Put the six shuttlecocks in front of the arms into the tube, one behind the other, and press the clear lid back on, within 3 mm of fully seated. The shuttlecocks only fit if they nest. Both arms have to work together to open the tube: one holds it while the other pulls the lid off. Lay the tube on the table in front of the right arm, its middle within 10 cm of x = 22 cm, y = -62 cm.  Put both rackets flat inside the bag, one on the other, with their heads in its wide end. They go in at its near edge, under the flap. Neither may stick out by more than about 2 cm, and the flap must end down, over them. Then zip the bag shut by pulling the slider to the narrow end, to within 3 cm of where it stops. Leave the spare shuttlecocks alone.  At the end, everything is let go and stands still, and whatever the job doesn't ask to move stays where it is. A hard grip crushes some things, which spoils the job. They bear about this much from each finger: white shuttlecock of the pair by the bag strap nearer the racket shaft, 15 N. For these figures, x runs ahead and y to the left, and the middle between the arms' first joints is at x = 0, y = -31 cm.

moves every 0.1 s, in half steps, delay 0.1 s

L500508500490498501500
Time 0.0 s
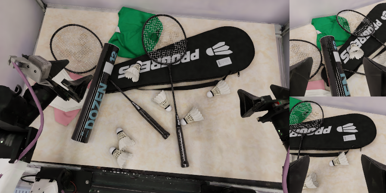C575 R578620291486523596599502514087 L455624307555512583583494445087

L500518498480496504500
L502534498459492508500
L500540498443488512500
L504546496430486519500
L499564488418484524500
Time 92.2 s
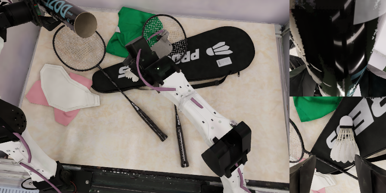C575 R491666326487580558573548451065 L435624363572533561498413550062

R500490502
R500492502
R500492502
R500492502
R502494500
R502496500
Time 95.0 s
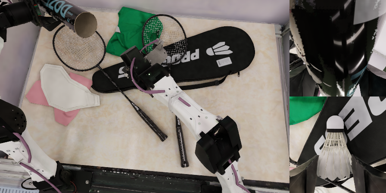C575 R489679325492581558573544448052 L435624363572533561498413550062

R502500500500500500495
R502498500500500500508
hold
hold
hold
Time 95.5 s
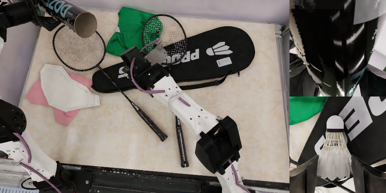C575 R489679325492581558573544448051 L435624363572533561498413550062

hold
R502480498
R502460498
R504418498
R506380495500498498500
R521368486501486490500
R539384472498472476500
R568430453495452454500
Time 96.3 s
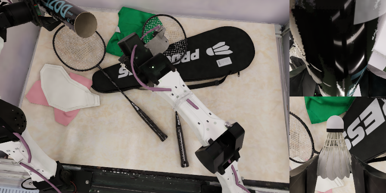C575 R488659328488577563573550453051 L435624363572533561498413550062

R587446445496436442500
R599456444499424434500
R605436443503418433500
R608408449510414439500
R604398452512410441500
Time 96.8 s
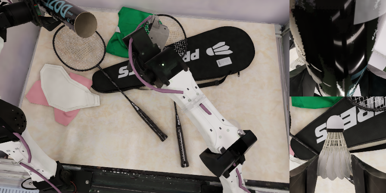C575 R499651320492581559596522484051 L435624363572533561498413550062

R602404452512408441500
R598414452510408439500
R598424450508408437500 L517508488492500505490
R598426452508410437500 L534514477487500507490
R598426450510408437500 L569530449471500513490
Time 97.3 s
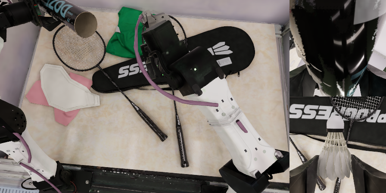C575 R515635314489579561593487533051 L435624362571534561498414551062

R598422450510408439500 L599546426460500518490
R596420450512408439500 L632558409448502521490
R592420455512408441500 L641566402442502524490
R590426455512410439500 L635576400438498526490
R588430455512410439500 L623586401432494527490
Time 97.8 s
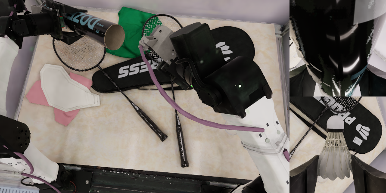C575 R532621307488578561556454569051 L456629348568554550508427568062

R578438458510416443500 L617590400430492527490
R570444459509422449500 L617588400429490529490
R553458467504438459500 L605584403432490529490
R539472472501448468500 L595576408436490526490
R520488480498464480500 L568562431450488523490
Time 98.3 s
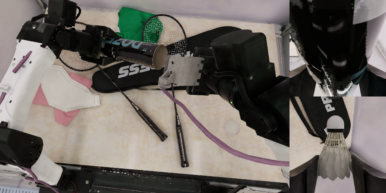C575 R545609301487577562507438578051 L482640330559576526518456588062

R511496485497476490500 L545554451458488520490
R505498485496486496500 L522542478471490515490
R504498483496490500500 L509536493479492510490
R504496483496494502500 L502538500483494510490
R505496485496494504500 L502538502485496508490
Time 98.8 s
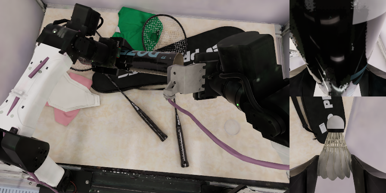C575 R546609301486579560494438579051 L489643322553583517517470594062

R505496485496496504500 L502538502485498508490
R503498490 L504536502487498507490
R501502494 L504534500486498505490
R498504498 L504524496490500505490
R498504502 L504508496
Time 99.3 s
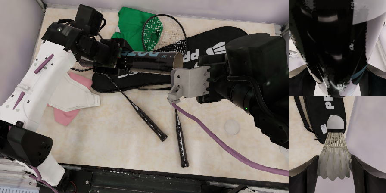C575 R547608299483579559493439579051 L489648322550585513516476596062

L502498498
L502494500
R500502504
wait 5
R487508507
R473516511
R453526517
R438534522
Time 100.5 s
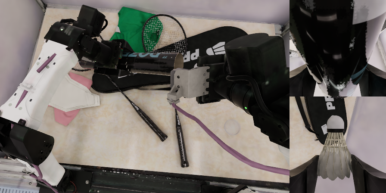C575 R546609299484580558493440580051 L490648322550586511517477596062

R426538525
R424536528
R429532529504504504500
R428530527506506503500
R436522524506506503500
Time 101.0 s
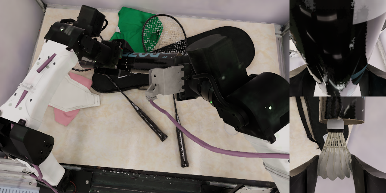C575 R535616302484581556491442581051 L490648322550586511517477596062

R444516522506506503500
R461504516506504503500
R475492513509504505500
R482488506509504505519
R484486506509504505519
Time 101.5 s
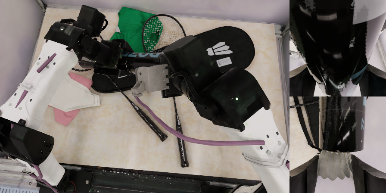C575 R529621305485581556492442581053 L489649322549586512517477596062

R486488503506502503514
R486488503506502503500
R486490503506500503500
R490490503
R496494504
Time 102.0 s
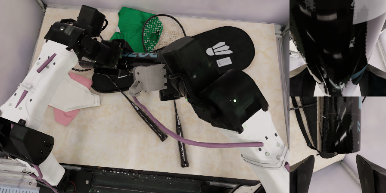C575 R527620305484580558493440580070 L489648322549586512517477596062

R500496502
hold
hold
hold
hold
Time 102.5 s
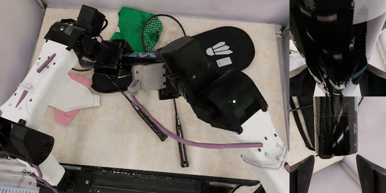C575 R526619306484579559493439579070 L490648322550586512517477596062

R520490494 L500504504506500501490
R537482488 L503510506510502503490
R572476475496506500500 L503516508515504505490
R605468460494510503500 L501524506515506507490
R627506443480530506500 L497528506517506508490
R630548431469546511500 L493524509519506510490
R617596424457562516500 L493522509523506512490
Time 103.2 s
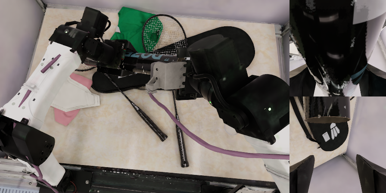C575 R540615302487578561503439579070 L492651324550585515520472594062

R607626423450572521500 L493518509523506512490
R605634423448582523506 L493516511525506512490
R605626421452586527506 L493514513525506510490
R603616420457590528506 L493514513525506510490
R600612416461592528500 L493516513525506512490
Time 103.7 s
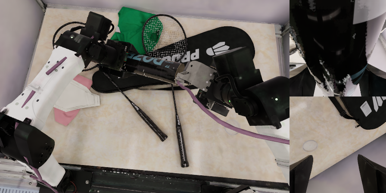C575 R562637291503592540546463581075 L493655325548585521525464590062

R595608420463592528500 L493514513525506512490
R589608425465592528500 L493514513525506512490
R585608429467592527500 L491512513525504510490
R582610432469592527500 L491512513525504510490
R561612442472574523505 L491506511521502508490
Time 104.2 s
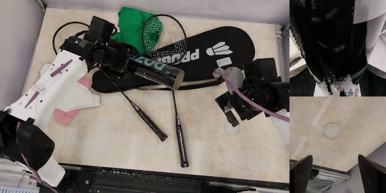C575 R583658278508598516588486545077 L494658327547584527531456584062

R542616454476558520505 L491498509517500506490
R513600471483534516500 L491494507515500507490
R498582482489518513500 L488496503511498505490
R491548491495508511500 L488498501509498505490
R493528491495504509500 L488498499509498505490
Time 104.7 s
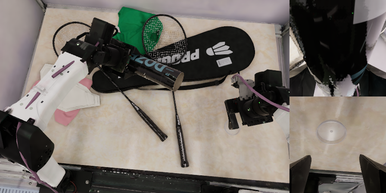C575 R591675272505600504598495517081 L494659328546583530533452581062

R493518487495504507500 L490496499507498505490
R494514480491502507500 L492496503506498503490
R494514477489502507500 L496498502
R493514473489502507500 L498504502
R493514475489502507500 L500506500
